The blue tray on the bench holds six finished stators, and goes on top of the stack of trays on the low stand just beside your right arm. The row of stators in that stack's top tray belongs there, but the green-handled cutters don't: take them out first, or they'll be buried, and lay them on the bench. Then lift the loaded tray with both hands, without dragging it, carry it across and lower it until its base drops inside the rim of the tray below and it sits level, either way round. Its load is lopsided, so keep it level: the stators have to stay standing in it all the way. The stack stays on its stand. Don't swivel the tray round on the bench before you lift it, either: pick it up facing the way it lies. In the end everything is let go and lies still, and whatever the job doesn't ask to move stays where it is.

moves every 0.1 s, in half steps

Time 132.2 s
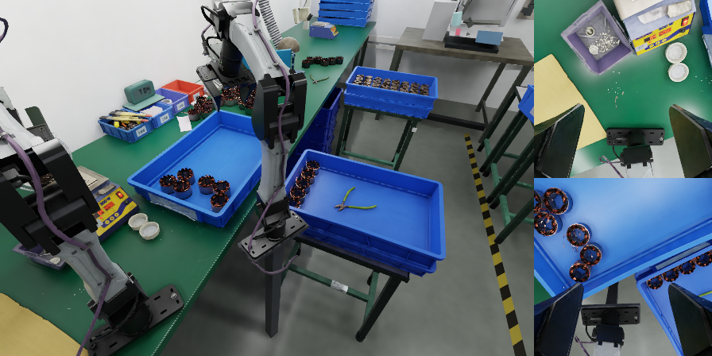C541 R471592439472588539581499559087 L374592360473588538578497563087

R510506500500504500460
R523512499498508499460
R548524498498516499461
R570526499500524500485
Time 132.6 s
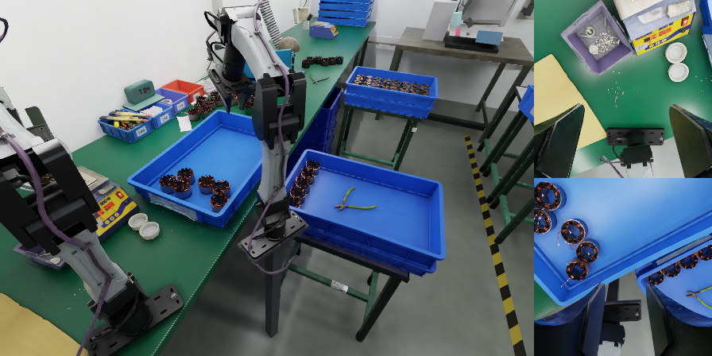C541 R476596439476590536584500555038 L374592360473588538578497563087

R564516498503522500491
R564514498504520501500
R564520500504520501500
R580530499501524498500
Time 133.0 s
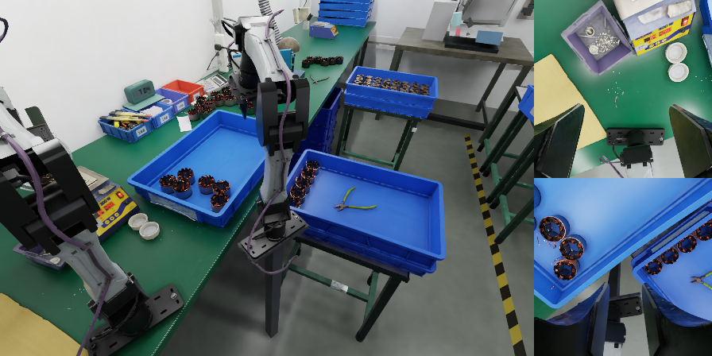C541 R488601438483591537591500542033 L374592360473588538578497563087

R557518500503516500500
R554518500504514501500
R559522501504516501500
R574530497502522501500
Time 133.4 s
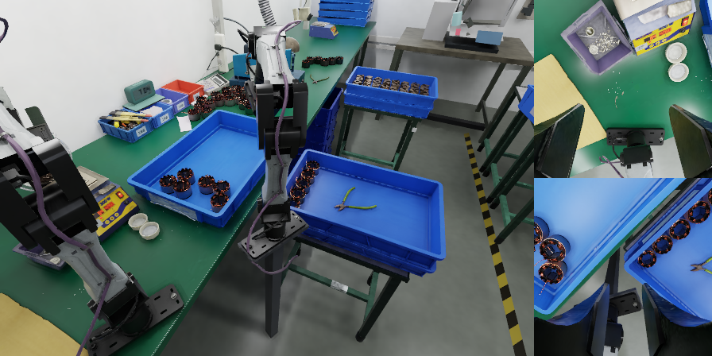C541 R498606438489592537596500530033 L374592360473588538578497563087

R556520499503516500500
R552520501504514501500
R557522500503516502500
R573530499502522501500
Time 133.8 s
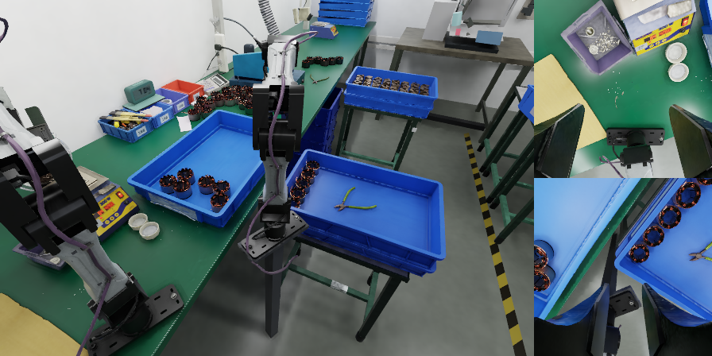C541 R507611438493593537598500519033 L374592360473588538578497563087

R556520499503516500500
R552522501503512500500
R559524501502514501500
R574534500500520500500
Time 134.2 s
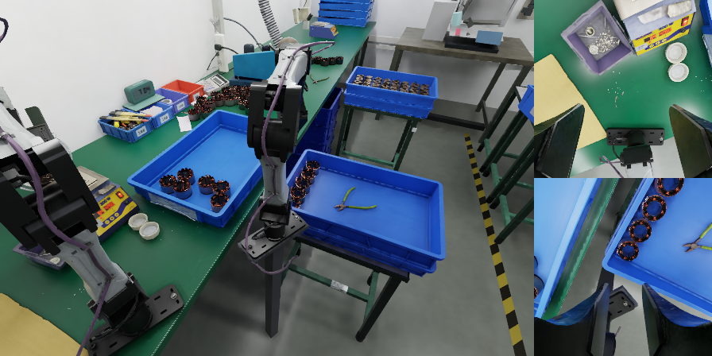C541 R518616437498593536600500507033 L374592360473588538578497563087

R556526502500516500500
R554532505499514502500
R561536505498516503500
R576544501496522502500
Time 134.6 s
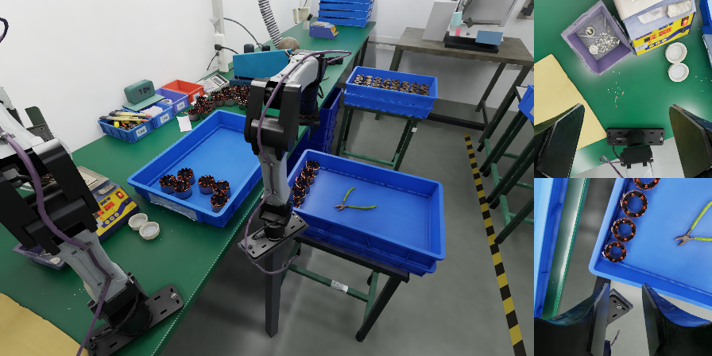C541 R530621436503594535600500492033 L374592360473588538578497563087

R556536504496516502500
R555536506498514503500
R562536504498516503500
R577544500496522502500
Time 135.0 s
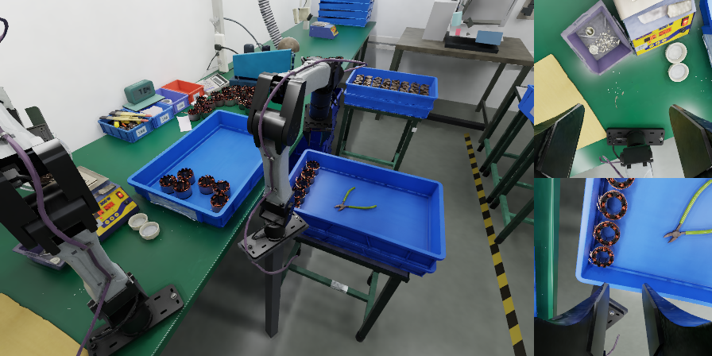C541 R541626436506594532598500480033 L374592360473588538578497563087

R557538500496516502500
R555540503496516502500
R560542502496516502500
R573552499496522502500
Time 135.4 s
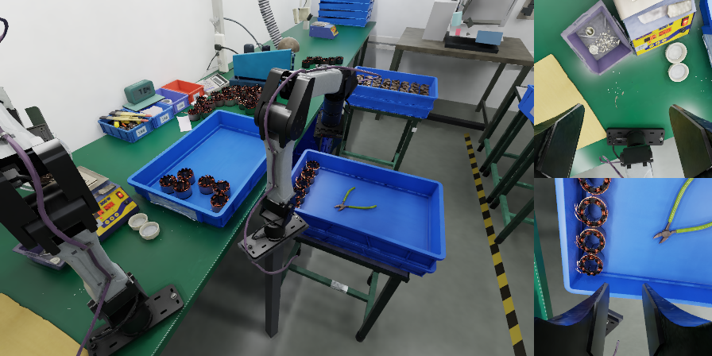C541 R550633437508595529595501470033 L374592360473588538578497563087

R558542498496518502500
R554544500497516500500
R554552500497516500500
R564566498497520500500
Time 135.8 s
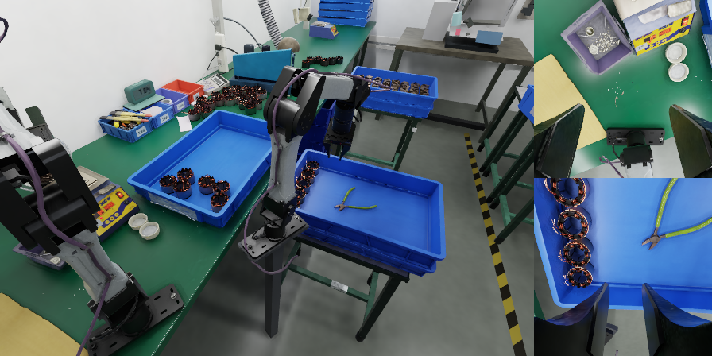C541 R559640437510596528593501462033 L374592360473588538578497563087

R551556495496516502500
R545560496497516500500
R543564499497514500500
R548580498497516500500
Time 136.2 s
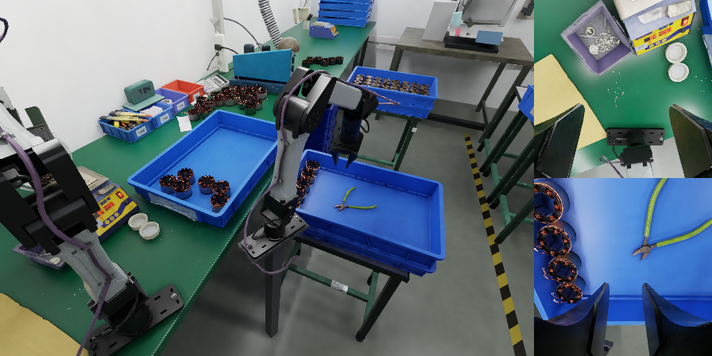C541 R565647437511596527590502457033 L374592360473588538578497563087

R538568496496514502500
R534570495497512500500
R532572497498510499500
R532580497498510499500
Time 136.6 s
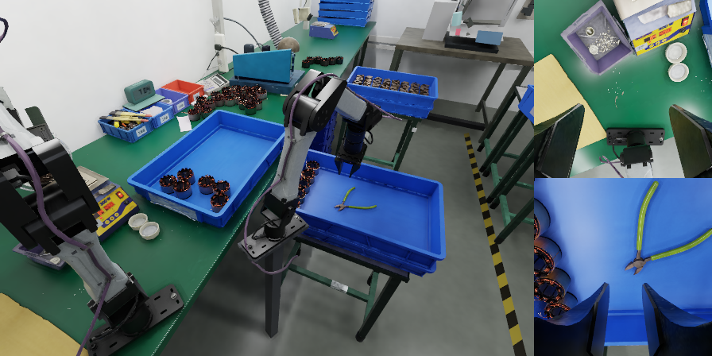C541 R571659437511596525588502453033 L374592360473588538578497563087

R528584493497508500500
R522572494497506500500
R520558497
R515546496
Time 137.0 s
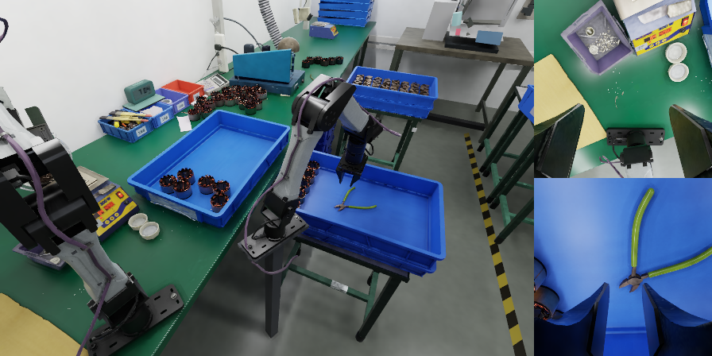C541 R573669437511596524587502451033 L374592360473588538578497563087

R512542494
R507538490
R506536489
R504534488
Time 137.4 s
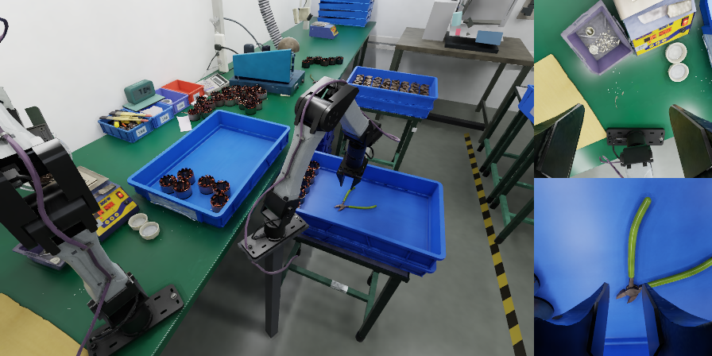C541 R575673438512596525587502451033 L374592360473588538578497563087

R503532490
R501528488
R500528487
R501530486
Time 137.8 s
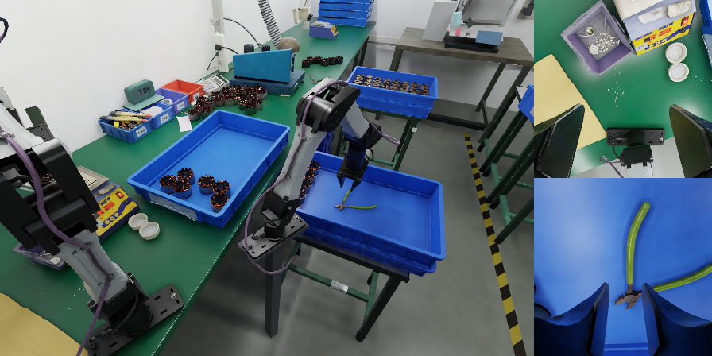C541 R576675438513596526587502450033 L374592360473588538578497563087

R499526484496502502500
R496524485495502504500
R496518485493502502500
R498514489495502504500
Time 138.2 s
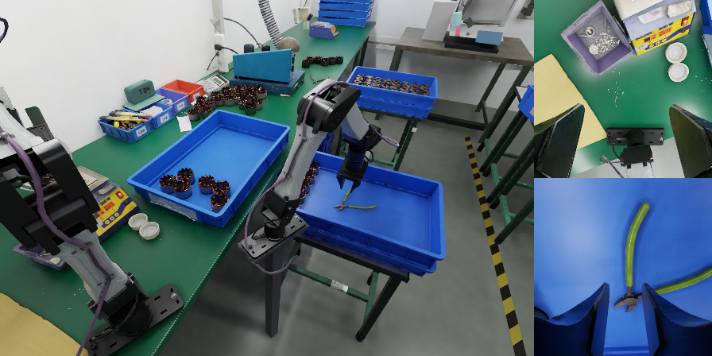C541 R576677438513596526587502450033 L374592360473588538578497563087

R497516488495502504500
R497514488495502504500
R497514488
R497514488
R497514488
R497514488
R498512489
R500508490
R500504493
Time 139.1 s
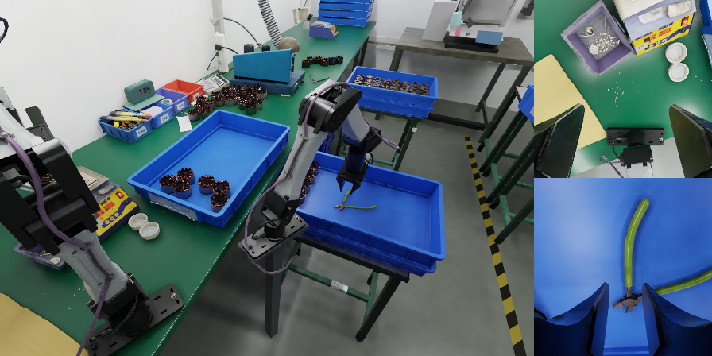C541 R576678437512596524586502450033 L374592360473588538578497563087

R499500494
R498500496
R498500496
R498500496
R498500496
R498500496
R498500496
R498500496
R498500496
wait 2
R498510496
R499520494
R499542492500498500500
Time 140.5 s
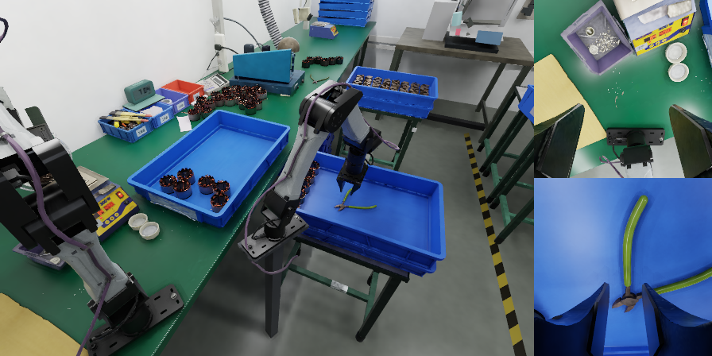C541 R576679436512596523586502449033 L374592360473588538578497563087

R500562490
R505560496
R511546506504496495500
R515522513506496492500
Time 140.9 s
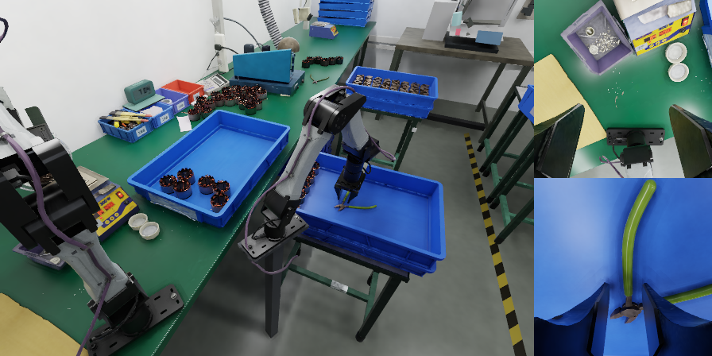C541 R574686433509597521586503449033 L374592360473588538578497563087

R515520513506496492500
R515520513506496492467
R515520513506496492467
R507520515505496496483
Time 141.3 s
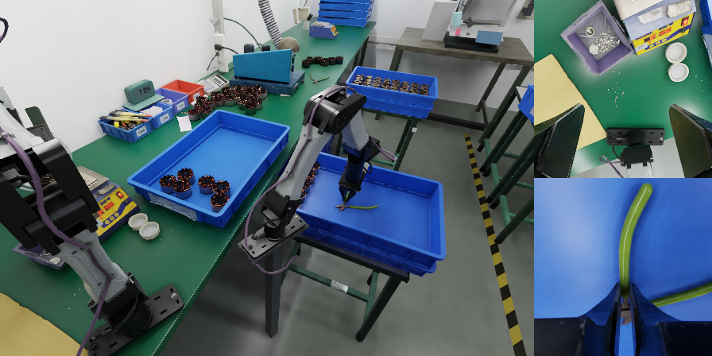C541 R576686433512597520586500448009 L374592360473588538578497563087

R499520514506496499492
R500520513506496499491
R500520513506496499491
R500504513506496499491
R500488513506496499491
R500446513506496499491
R499404512506496499491
R501360516507496498491
